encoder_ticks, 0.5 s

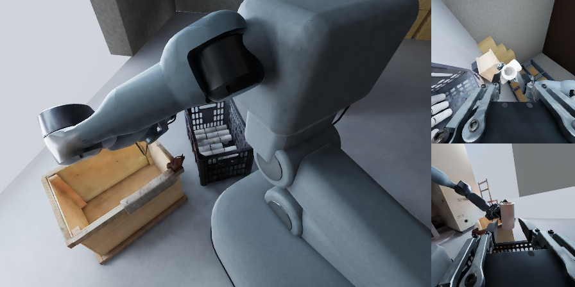R joints -35 41 -33 84 63 24 -52, 408 -11 386, 15 99 6, 98 -14 -15, 48. L joints 19 -36 60 -81 -108 3 63, 415 45 390, 21 -97 16, -52 3 86, 33. Camera -273 395 906, 56 -34 -75, -52 -85 -1
1650,2511,1667,3002,2761,2319,1452,48,2265,1639,2736,1131,814,2083,2766,33

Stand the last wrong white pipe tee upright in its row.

1659,2533,1662,3007,2746,2307,1476,48,2265,1639,2736,1132,814,2083,2766,21
